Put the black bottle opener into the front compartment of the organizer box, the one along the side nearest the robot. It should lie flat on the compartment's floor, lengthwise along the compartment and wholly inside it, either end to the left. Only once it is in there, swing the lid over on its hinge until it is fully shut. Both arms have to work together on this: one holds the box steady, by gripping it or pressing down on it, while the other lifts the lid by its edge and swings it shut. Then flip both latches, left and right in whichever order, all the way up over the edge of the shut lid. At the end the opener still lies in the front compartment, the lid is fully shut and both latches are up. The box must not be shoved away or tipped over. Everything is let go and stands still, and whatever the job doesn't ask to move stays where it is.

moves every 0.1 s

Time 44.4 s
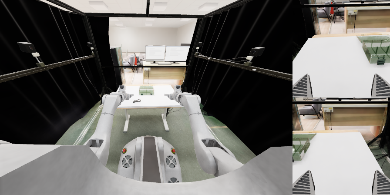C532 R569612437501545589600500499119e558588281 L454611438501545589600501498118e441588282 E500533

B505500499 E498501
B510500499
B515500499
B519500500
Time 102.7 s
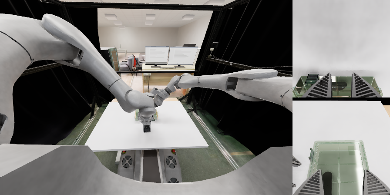C533 R500621386435576499498499600081e598540316 L502628360497587550400500494038e448491323 E500533

R501504498 L544508501
R501504497 L540509500
R502504497 L526509502
R501504498 L514508503e519503498
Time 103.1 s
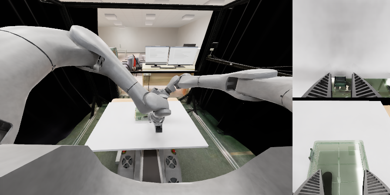C533 R500621386435576499498499600081e598540316 L516630361498587550400501494038e460495324 E500533

R501504498 L504507507e512499498
R501504497 L501505514
R501504497 L497506514
R501504498 L496507511
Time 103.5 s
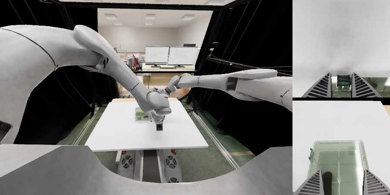C533 R500621386435576499498499600081e598540316 L517632366498586550400501494038e462495324 E500533

R501504498 L497508506
R501504497 L498507503
R502504497 L498504501
R502504497 L498502501
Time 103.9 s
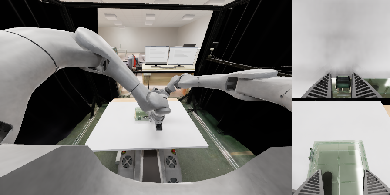C533 R500621386435576499498499600081e598540316 L517634367497587550400500494038e462496324 E500533

R501504497 L498502501
R501504497 L498502500
R501504497 L498501500
R501504497
R501504497
R501504497
R501504497
R501504497
R501504497
R501504497
R501504497
R501504497 L500501501500500500495
R501504497 L500501501500500500495
R501504497 L500500500500500500495
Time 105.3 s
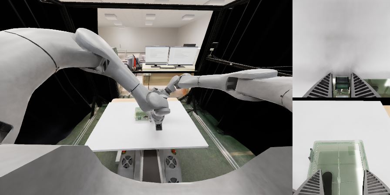C533 R500621386435576499498499600081e598540316 L517634367497587550400500494034e462497324 E500533

R501504497 L500500500500500500495
R501504497 L500500500500500500495
R502504497 L500500500500500500495
R502504497 L500500500500500500495
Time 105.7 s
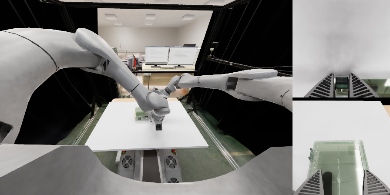C533 R500621386435576499498499600081e598540316 L516634367497587550400500494027e462497324 E500533

R501504497 L500500500500500500495
R501504497 L501500500500500500495
R501504497 L501500500500500500495
R501504497 L501500500500500500495
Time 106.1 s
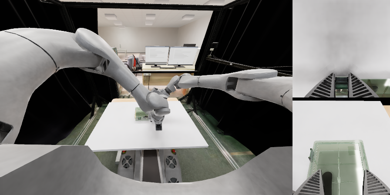C533 R500621386435576499498499600081e598540316 L516634367497587550400500494025e462497324 E500533

R502504497 L501500498500500500508
R502504497 L501499495
R501504497 L501498493
R501504498 L501496492
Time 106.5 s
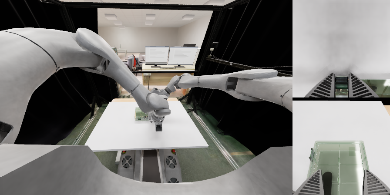C533 R500621386435576499497499600081e598540316 L516634366496587550400500494026e462496324 E500533

R502504499 L502497495
R502504499 L502498498
R502504499 L502499499
R502504499 L502499499
R502504499 L502499499
R502504499 L502499499
R502504499 L502499499
R502504499 L502499499
R502504499
R501504499
R501504499
R502504499
R502504499
R501504499 L501502500500503500514
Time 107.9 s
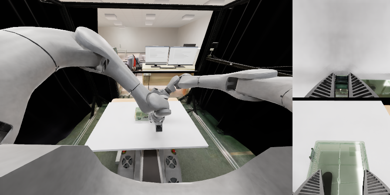C533 R500621386435576499497499600081e598540316 L516633365497587550400500494028e462496324 E500533

R501504499 L501504499500505500507
R502504499 L499504500500503500500
R502504499 L497502500
R501504499 L497501501
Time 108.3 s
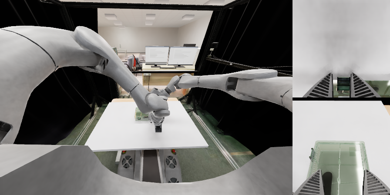C533 R500621386435576499497499600081e598540316 L517634364499587550400500497033e462496324 E500533

R501504499 L497501501
R502504499 L497501501
R502504499 L497501502
R501504499 L498501502
R501504499
R502504499
R502504499
R501504499
R501504499
R502504499
R502504499 L500501499500500500495
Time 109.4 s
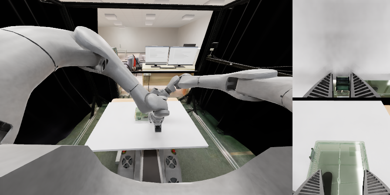C533 R500621386435576499497499600081e598540316 L517634365499587550400500497032e462496324 E500533

R501504499 L500501499500500500495
R501504499 L500500499500500500495
R502504499 L500500499500500500495
R502504499 L501500500500500500495
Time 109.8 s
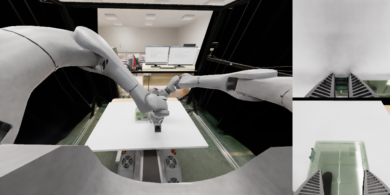C533 R500621386435576499497499600081e598540316 L516634365498587550400499497025e462496324 E500533

R501504499 L501500500500501499495
R501504499 L501500499500501499495
R502504499 L501500499500500500495
R502504499 L501499497500500500509
